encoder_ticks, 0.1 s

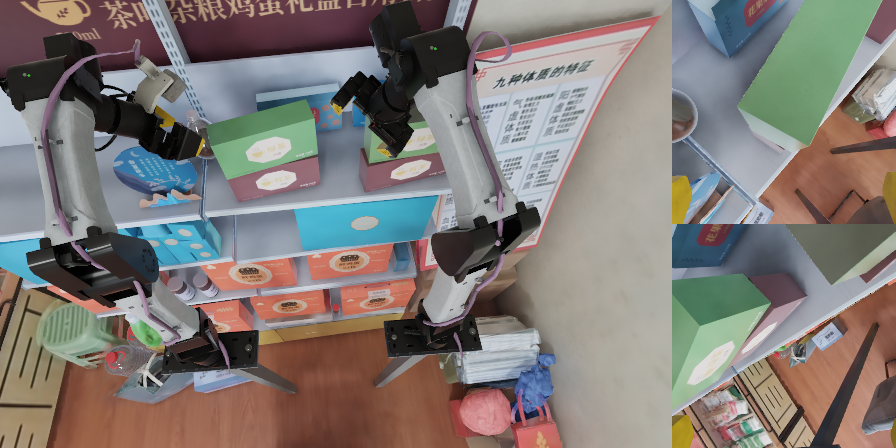R joints 17 98 125 -90 -13 57, 327 -110 589, 35 34 -87, -51 -71 -48, 94. L joints 12 98 119 -90 35 49, 350 230 585, 41 -51 -76, -70 -70 9, 94. Camera -141 -37 1093, 47 -2 -88, -7 -100 -2
2242,3164,3469,1019,1901,2696,94,2187,3160,3400,1022,2451,2603,94

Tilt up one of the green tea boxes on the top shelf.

2282,3202,3520,1027,1870,2838,94,2174,3205,3438,1017,2532,2693,94
